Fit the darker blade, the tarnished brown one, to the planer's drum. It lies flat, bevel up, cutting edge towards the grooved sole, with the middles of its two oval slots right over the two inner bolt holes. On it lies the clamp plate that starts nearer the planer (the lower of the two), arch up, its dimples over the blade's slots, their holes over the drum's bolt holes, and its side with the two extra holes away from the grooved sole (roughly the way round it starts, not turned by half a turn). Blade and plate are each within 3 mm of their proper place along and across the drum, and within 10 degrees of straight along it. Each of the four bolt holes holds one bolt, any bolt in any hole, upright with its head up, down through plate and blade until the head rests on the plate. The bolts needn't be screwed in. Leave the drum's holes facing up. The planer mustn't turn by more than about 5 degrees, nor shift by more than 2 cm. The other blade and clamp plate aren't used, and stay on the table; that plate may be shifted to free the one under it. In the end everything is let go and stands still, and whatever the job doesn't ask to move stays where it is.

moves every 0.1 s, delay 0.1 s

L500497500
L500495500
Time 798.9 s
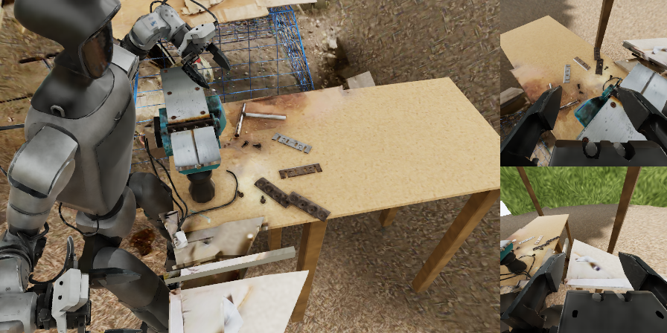C551 R459659309595525520520505402080e396666335 L480661446569556455447497415080e419659456

L502482500501497501500
L505470501502495502500
L506472500502496502492e517471521
L505481501500496502492e509476514
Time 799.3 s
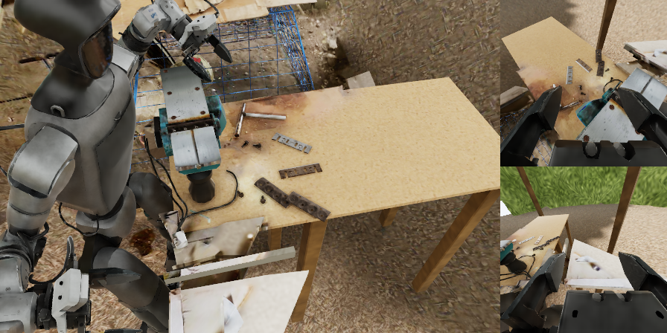C551 R459659309595525520520505402080e396666335 L482653446570558459449499414077e422654461

L510487501499496501491
L515488501499495500495
L532502499498495500493
L546515497498494499495
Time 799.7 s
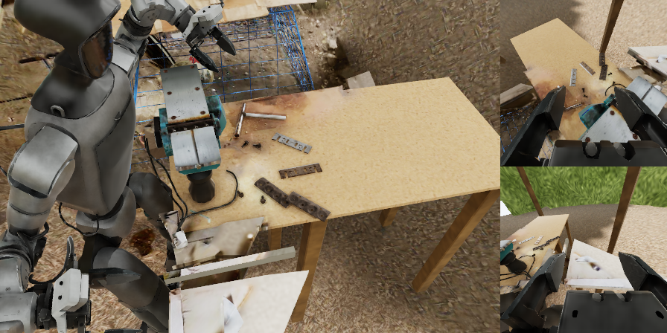C551 R459659309595525520520505402080e396666335 L487650446571559462454498411067e428648464

L548527494500492501493
L540535491503491506495
L528536489503491509493
L522534488503491510495
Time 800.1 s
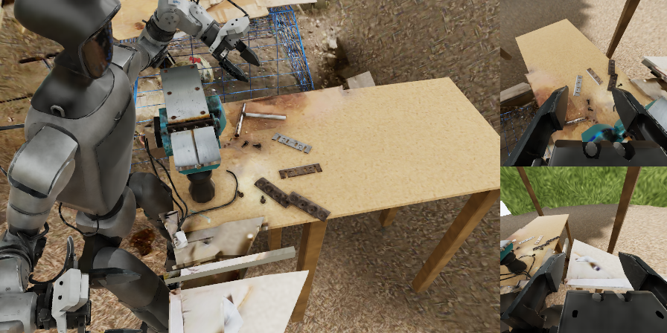C551 R459659309595525520520505402080e396666335 L502658444575559469463499407060e437651462

L519529486502492509494
L518528484502492508500
L519530482502490510493
L520533481503489511495e522499492
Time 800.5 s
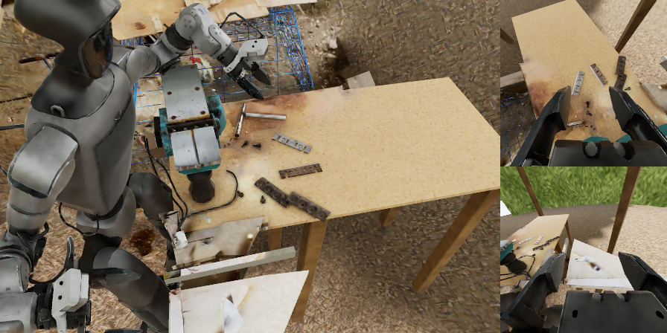C551 R459659309595525520520505402080e396666335 L510669439571568482476499403052e447654458

L524541475503486515493e527496489
L528547472503482517495
L531553465500479519500
L529559468501478521500
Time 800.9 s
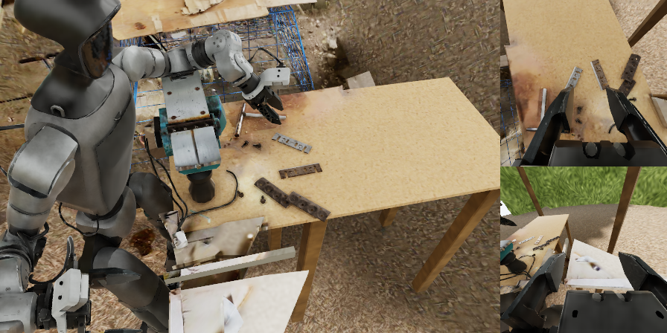C551 R459659309595525520520505402080e396666335 L520684429559581495495498400046e459655450

L526556475502480519500
L524551484503481516500
L518540492502486511500
L515531495502489506500
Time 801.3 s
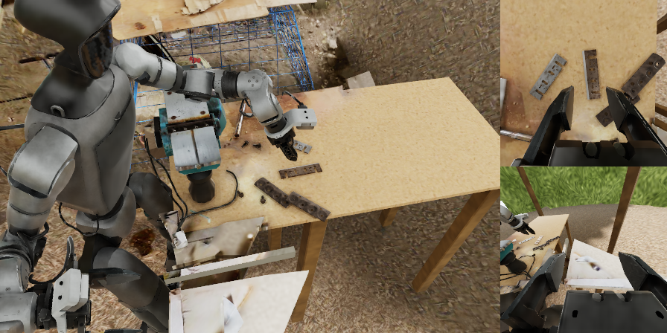C551 R459659309595525520520505402080e396666335 L527704419539592505516498401046e470657436

L511518500502494502500
L509508498501497500500
L508498499
L508494497500501497500
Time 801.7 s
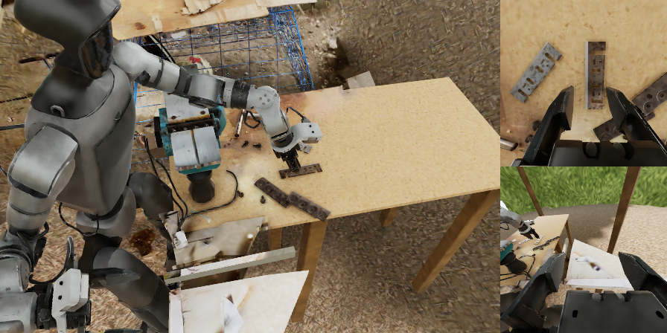C551 R459659309595525520520505402080e396666335 L527711421533594509523501403046e473655431

L509491496500501496500
L509490496500501496500
L509490496501501496500
L509490495500502496500
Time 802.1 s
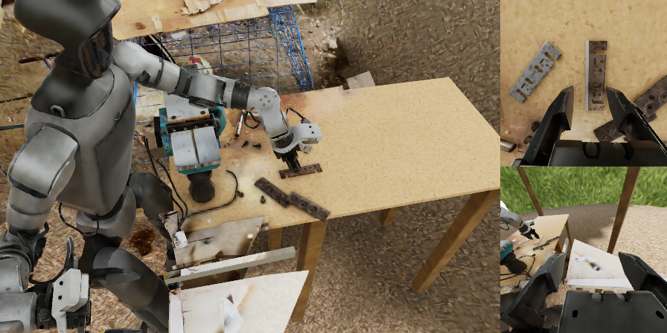C551 R459659309595525520520505402080e396666335 L528711420534594509523501403045e473655430

L507492496500501497500
L505494497
L503497499
L502498499
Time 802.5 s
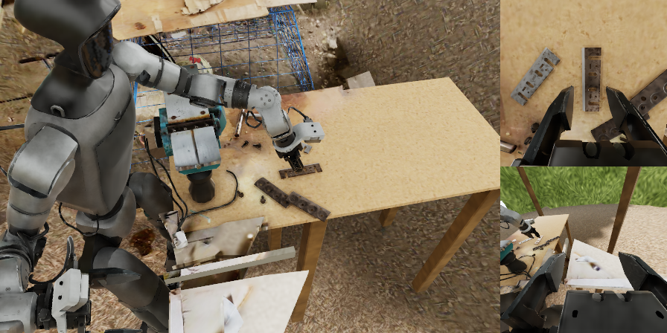C551 R459659309595525520520505402080e396666335 L529709419536593509522501402045e474654430

hold
hold
hold
L500504499
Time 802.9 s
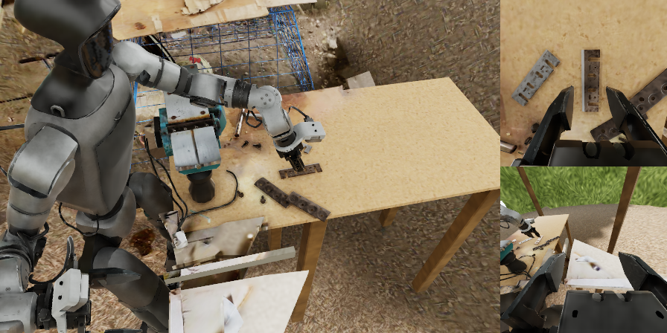C551 R459659309595525520520505402080e396666335 L530709419536593509522501402045e474654430

L500508499
L501512498
L501513499
L501512500
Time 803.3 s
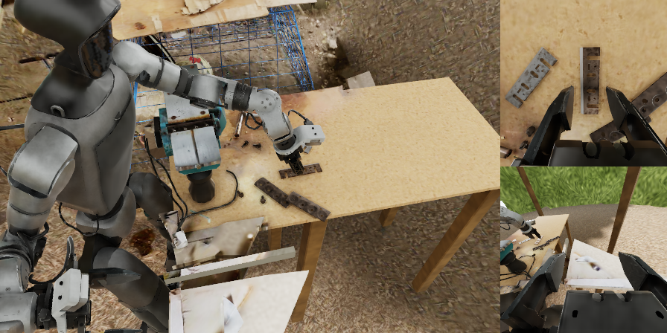C551 R459659309595525520520505402080e396666335 L530712418536593509522500402045e474654428

L500511502
L500508501
L500505501
L499504501
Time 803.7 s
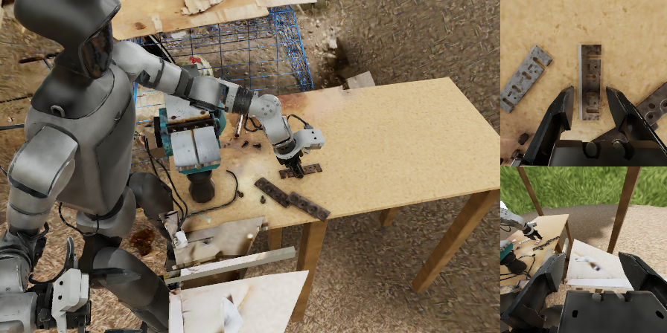C551 R459659309595525520520505402080e396666335 L530714419537593509522500403045e475654427

L498503501
L498503501501499501490
L498503501501499501490
L497503501501500501493
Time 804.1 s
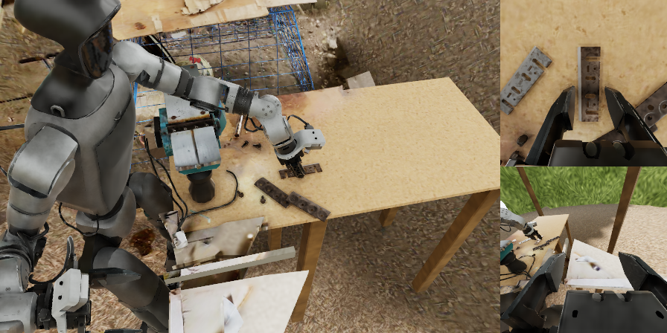C551 R459659309595525520520505402080e396666335 L531714418537592509523500403037e475654426

L497503501
L497503501
L497503501
L498503501
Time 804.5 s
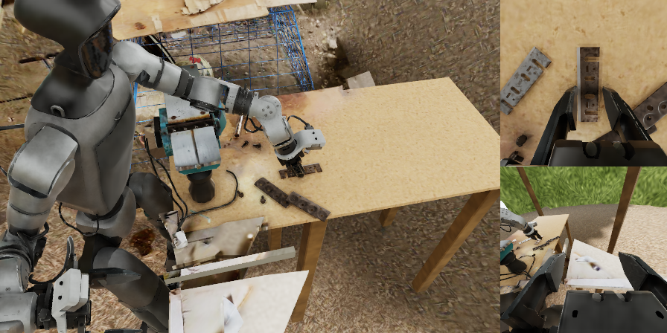C551 R459659309595525520520505402080e396666335 L531714418537592509523500403035e475654426

L497503501500500501480
L497503502500500501480
L498502501500500501488
L497502501500499501490
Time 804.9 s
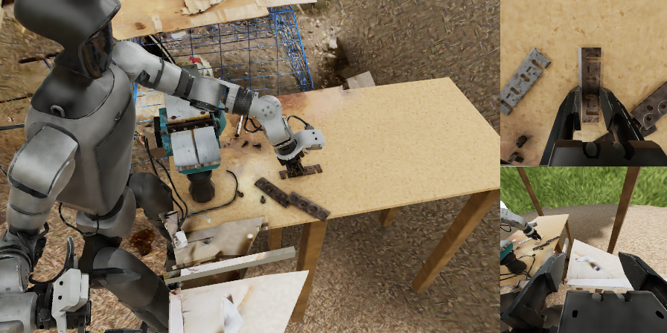C551 R459659309595525520520505402080e396666335 L531714418538592509522500402026e475654426

L497503502500499501490
L498502501500499501490
L498502501
L498503502
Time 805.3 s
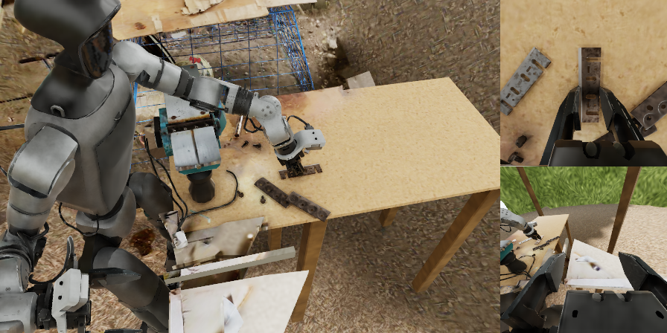C551 R459659309595525520520505402080e396666335 L531714418538592509522500403026e475654426

L498502501
L497502501
L497502501
L498502501
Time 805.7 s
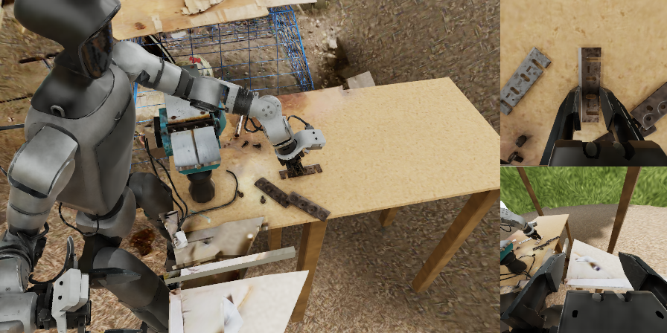C551 R459659309595525520520505402080e396666335 L531714418538592509523500403026e475654426

L498502501
L498502502
L498500501500502501490
L498497501
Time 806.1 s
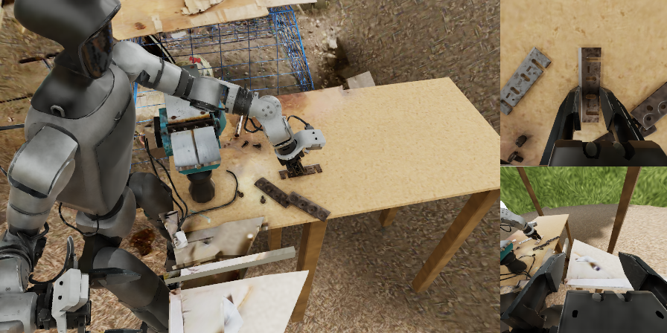C551 R459659309595525520520505402080e396666335 L531714418538592509523500403026e475654427

L497488500500508501490
L498478499500512500490
L499458491499525499490
L501439482497536498490
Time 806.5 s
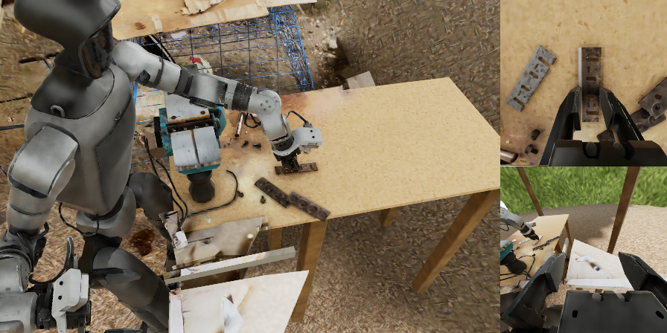C551 R459659309595525520520505402080e396666335 L528710420535593506509503400026e475652431

L495436475498544500490
L488443468498546502490
L483457467500543503490
L482465471502540502490
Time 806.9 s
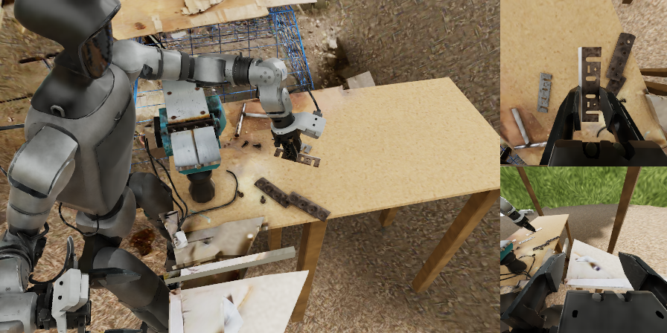C551 R459659309595525520520505402080e396666335 L525691411531594485458499409026e477642435

L480471472502539502490
L479473474502540501490
L474476479502543500490
L470477483501546499490
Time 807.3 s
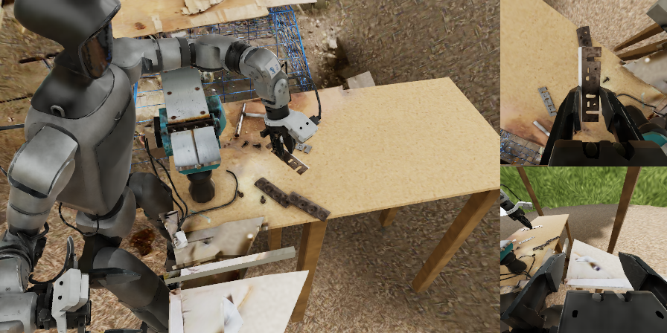C551 R459659309595525520520505402080e396666335 L517682402517596476421499439026e478632438

L463479492499549499490
L459481497498552498490
L456483504497552498490
L454484507496553498490
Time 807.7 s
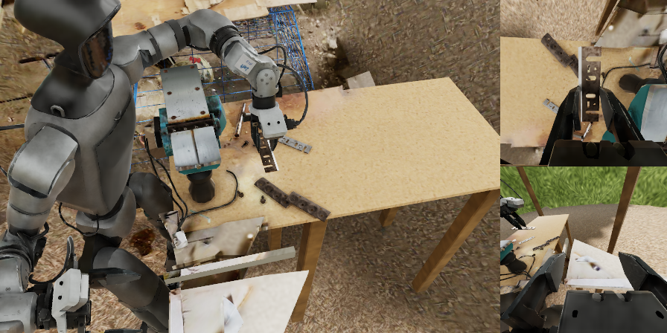C551 R459659309595525520520505402080e396666335 L503677404500595470401497490026e472624446

L455485512495551498490
L456486516495549497490
L457488518495547498490
L457489520495547498490
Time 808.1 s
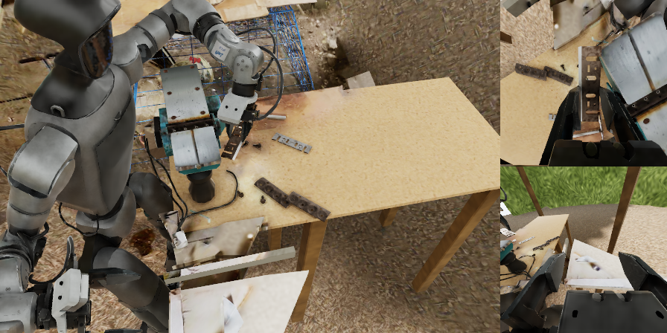C551 R459659309595525520520505402080e396666335 L487674411481594471410496543026e462621456

L457490522495547499490
L457491523495547499490
L457492524495548499490
L457494525496548499490
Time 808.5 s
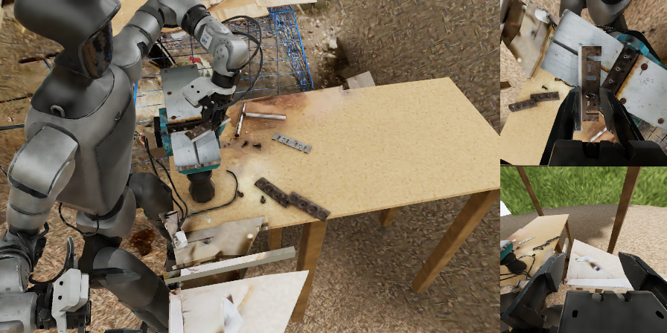C551 R459659309595525520520505402080e396666335 L471672419465592480444497583026e454621461

L471504517497537499490
L486513508497525499490
L497514502498512499490
L501510500498505498490
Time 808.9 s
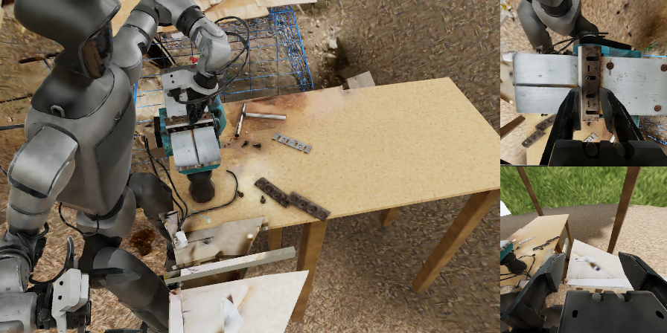C551 R459659309595525520520505402080e396666335 L462675424459591491474498597026e452621462

L503504499
L503501499
L503499499
L502499498
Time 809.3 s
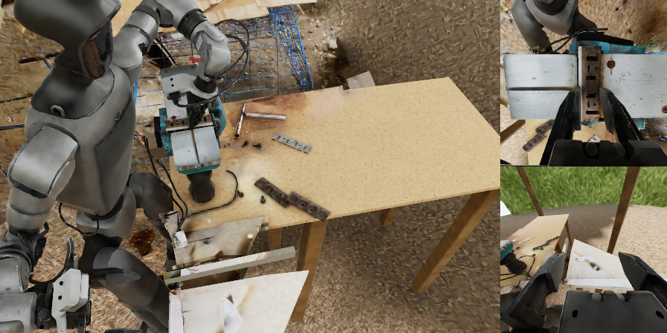C551 R459659309595525520520505402080e396666335 L462677425460591492476498597026e452622462

L502499498
L502499498
L502498498
L502499499
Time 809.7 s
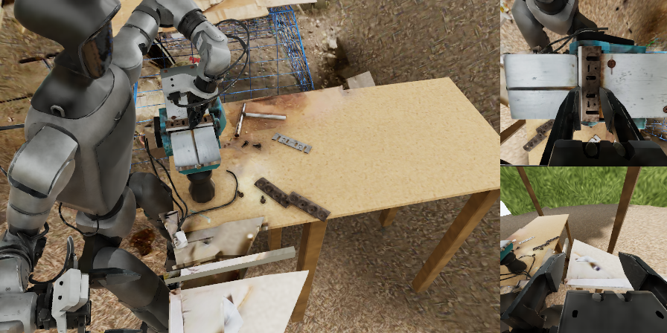C551 R459659309595525520520505402080e396666335 L462677424460591491477499597026e453622462

hold
hold
hold
L500500499
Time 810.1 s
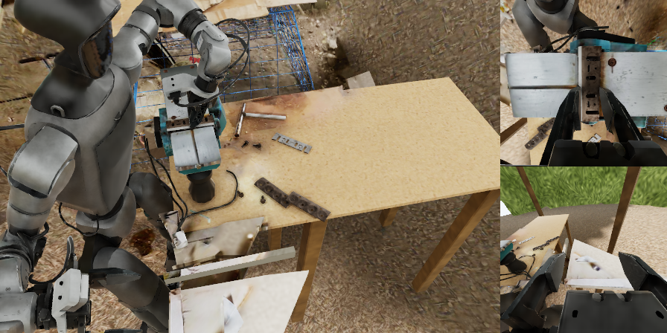C551 R459659309595525520520505402080e396666335 L463677424461591491477499597026e453622461

L500502499
L501504498501499498490
L502507498501499497490
L503508499502499496490
L502508500
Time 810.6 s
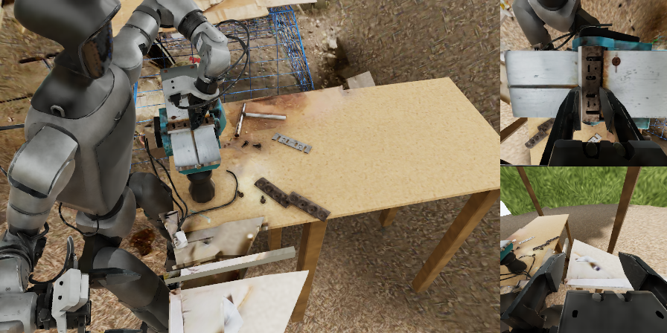C551 R459659309595525520520505402080e396666335 L463678423463592491476500597026e453622461

L501506500
L500504501
L500503501
L499502501
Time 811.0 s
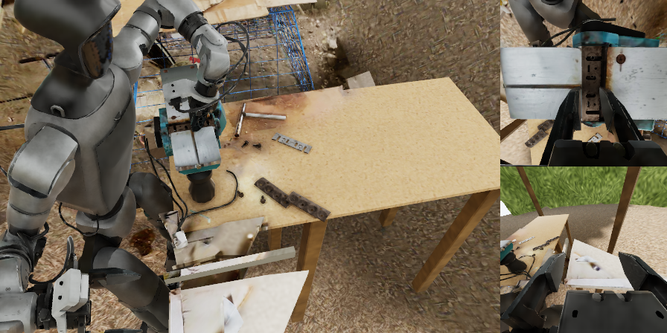C551 R459659309595525520520505402080e396666335 L464680423464593491476500597026e453622461

hold
hold
hold
hold
hold
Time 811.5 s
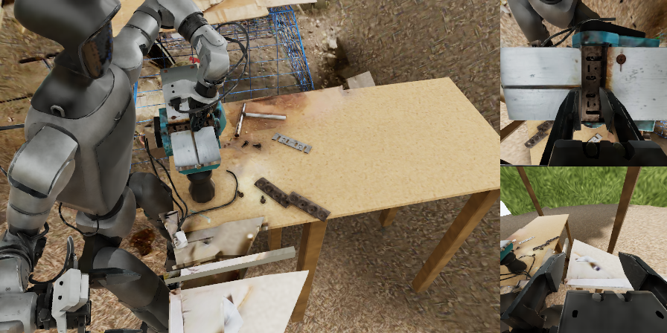C551 R459659309595525520520505402080e396666335 L464680423464593491476500597026e453622461

hold
L499500501
L498501501
L498500501
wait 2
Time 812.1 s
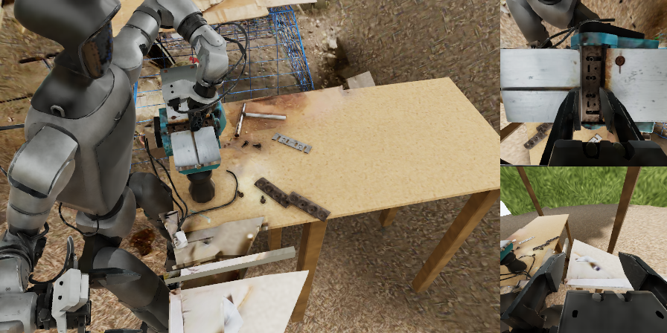C551 R459659309595525520520505402080e396666335 L463680424464593492476499597026e453622461

hold
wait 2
L500500500500500500514
L500500500500500500510
L500499500500500500506
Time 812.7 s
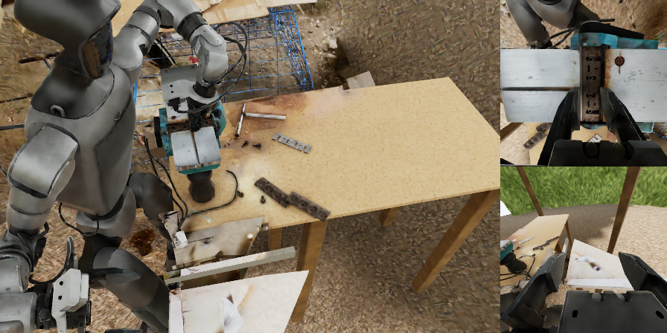C551 R459659309595525520520505402080e396666335 L463680424464593492476499597032e453622461

hold
L500496500
L500492499
L500487499
L500485498
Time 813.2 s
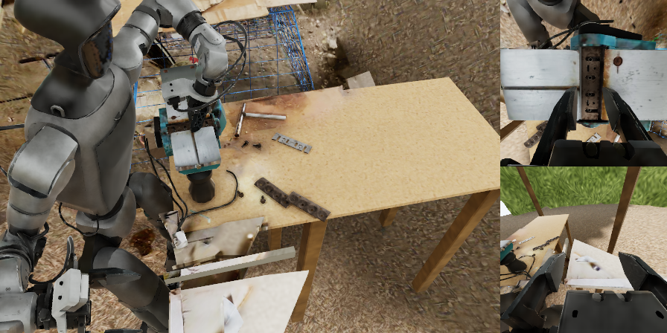C551 R459659309595525520520505402080e396666335 L463678424464593492476499597035e452622462

L500486499
L500487498
L500492499
L500496499
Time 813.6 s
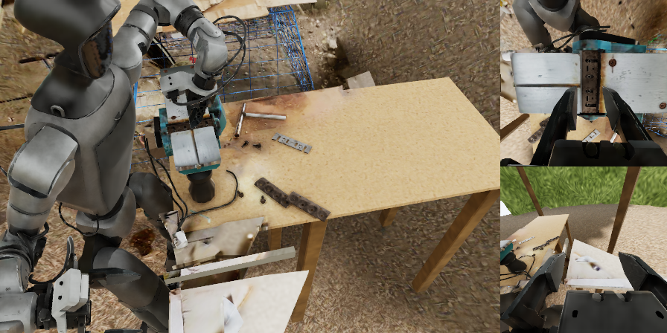C551 R459659309595525520520505402080e396666335 L463674424464593492476500597035e451621462

hold
hold
hold
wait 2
L501497499
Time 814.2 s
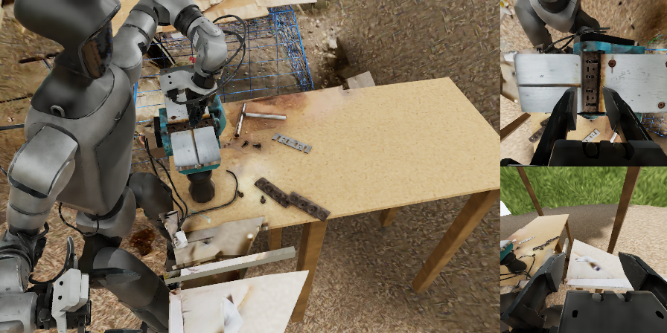C551 R459659309595525520520505402080e396666335 L463674424464593491476500597035e451621462

L501494499
L505484498501504496500
L509475498502507492500
L519474495502511485500
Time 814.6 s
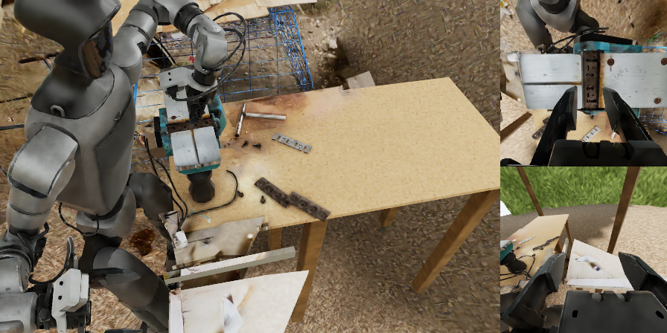C551 R459659309595525520520505402080e396666335 L465669423468595494480500598035e452620461

L526479493503513480500
L542489489502517471504
L554497488503519464500
L561509485501522465505
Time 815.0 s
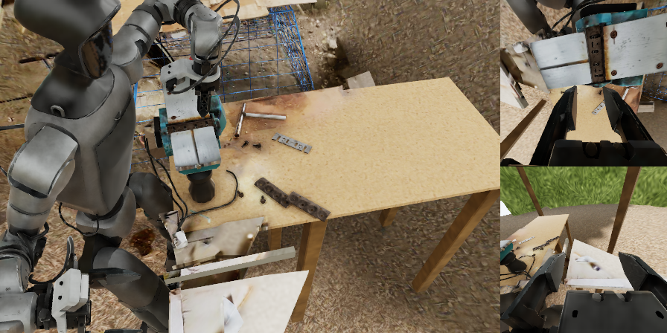C551 R459659309595525520520505402080e396666335 L476664420496600499499501600038e456619460

L564514483498523467500
L562525481498525477500
L559532479499526485500
L552539478501526495500
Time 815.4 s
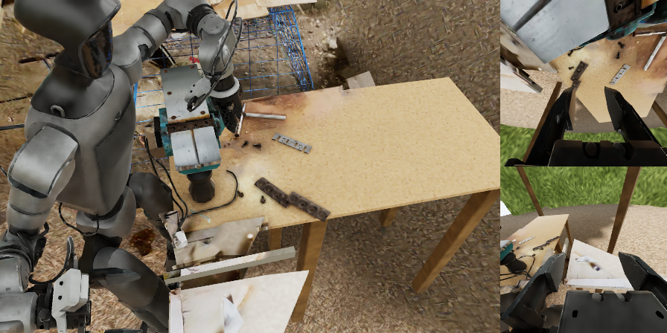C551 R459659309595525520520505402080e396666335 L495672411522597491530502595041e465624453

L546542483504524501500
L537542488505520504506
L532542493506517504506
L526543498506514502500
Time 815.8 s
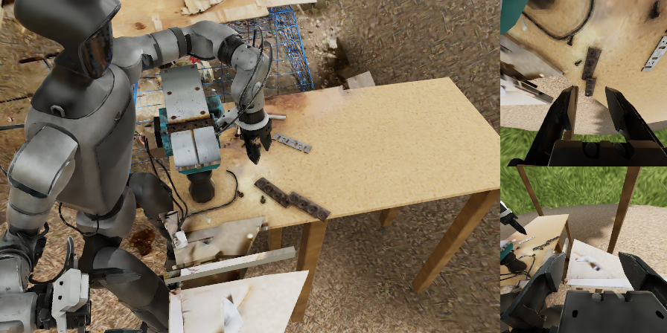C551 R459659309595525520520505402080e396666335 L507688403513598487556504583046e476633441

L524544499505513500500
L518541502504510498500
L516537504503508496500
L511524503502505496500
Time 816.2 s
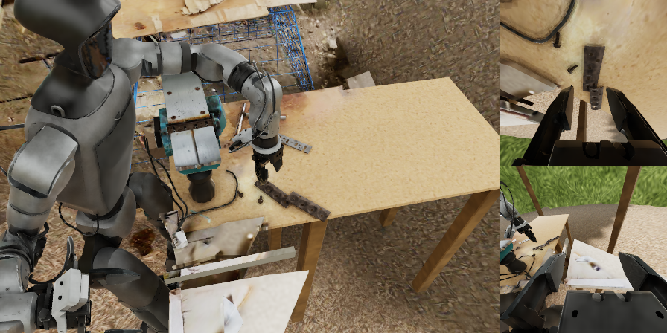C551 R459659309595525520520505402080e396666335 L511703402509599488565503576046e479639432

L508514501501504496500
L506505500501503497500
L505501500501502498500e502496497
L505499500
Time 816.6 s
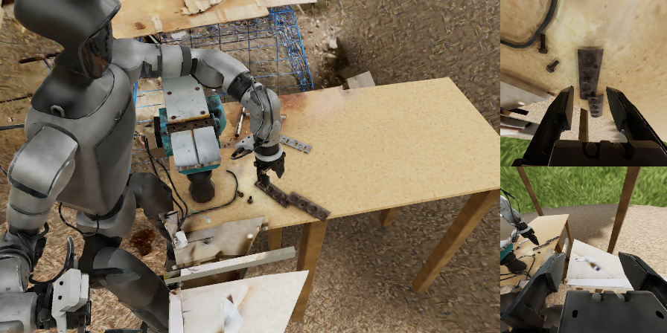C551 R459659309595525520520505402080e396666335 L512707403510599489568501574046e479641431

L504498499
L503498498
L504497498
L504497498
